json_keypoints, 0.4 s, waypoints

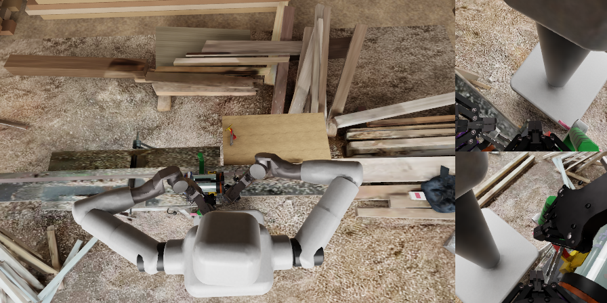R 213 11 186, -39 58 -72, 75 65 12, 0. L 178 63 185, -36 -46 -82, -62 77 -16, 0. Camera 55 -8 1349, 32 0 -95, -3 -100 -1
{"right": {"points": [259.5, -58.7, 272.2, 205.6, 4.3, 184.8, 220.7, 17.3, 187.1]}, "left": {"points": [220.4, 118.0, 283.0, 171.5, 71.0, 183.5, 184.0, 55.6, 186.6]}}

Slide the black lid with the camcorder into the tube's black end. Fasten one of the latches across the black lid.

{"right": {"points": [255.6, -55.8, 273.1, 202.0, 7.4, 185.7, 217.1, 20.3, 188.1]}, "left": {"points": [230.4, 155.4, 284.2, 187.2, 108.6, 182.0, 199.6, 93.4, 185.7]}}
